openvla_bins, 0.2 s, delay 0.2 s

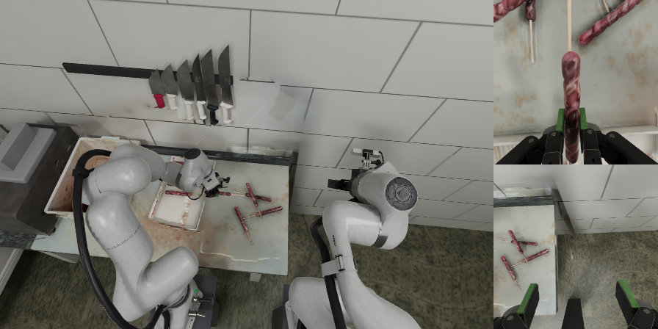R 340 68 902, 3 2 100, 100 9 -4, 91. L -157 145 1367, 20 56 81, -18 83 -53, 20. Camera 1356, 2 -52 -85

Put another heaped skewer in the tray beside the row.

128 128 128 128 128 128 255 111 128 129 129 124 128 0
